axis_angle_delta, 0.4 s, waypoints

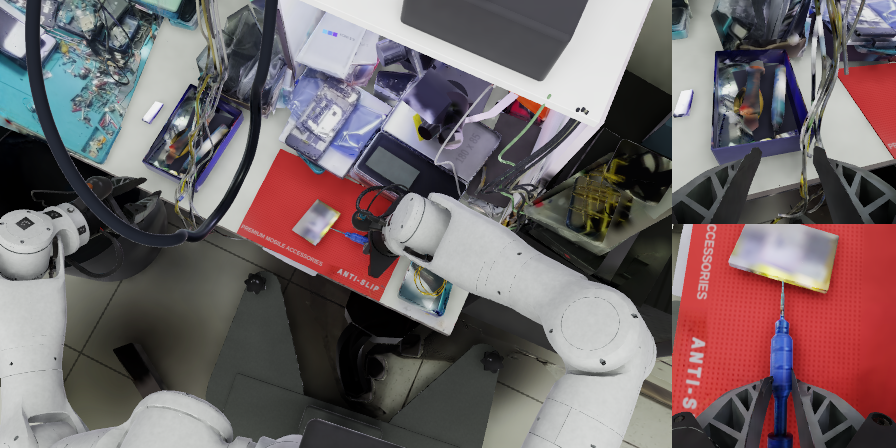R 407 72 27, 2 34 -94, 100 -5 0, 16. L 363 477 96, 71 -33 -62, -36 -93 8, 44. Camera 129 41 1261, 23 8 -97, 31 -95 0

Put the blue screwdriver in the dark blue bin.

right position: -0.9 2.4 4.0; rotation: -0.24 -0.10 0.97 10.3; gripper: 0.0
left position: -6.8 -8.6 -1.0; rotation: 0.51 -0.56 -0.65 9.8; gripper: 4.4
